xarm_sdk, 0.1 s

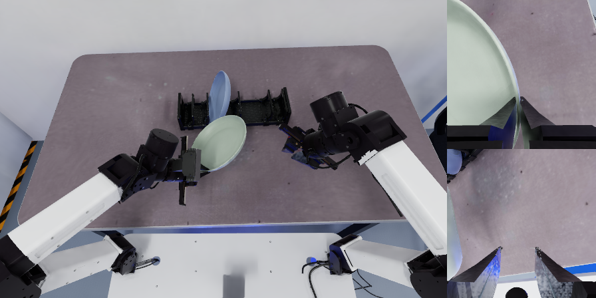R 234 -147 223, 29 40 -87, -37 -79 -48, 30. L 213 70 162, 29 -65 -70, -91 3 -40, 3. Camera -87 6 818, 49 2 -87, 1 -100 -2
right.set_servo_cartesian([234.2, -146.6, 223.4, -151.0, -4.8, -27.6])
right.set_gripper_position(287)
left.set_servo_cartesian([212.7, 70.2, 161.7, -150.1, -36.0, -110.4])
left.set_gripper_position(33)

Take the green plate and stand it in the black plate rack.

right.set_servo_cartesian([234.1, -146.4, 223.5, -150.9, -4.8, -27.4])
right.set_gripper_position(299)
left.set_servo_cartesian([215.0, 77.5, 179.5, -158.1, -42.2, -98.2])
left.set_gripper_position(0)
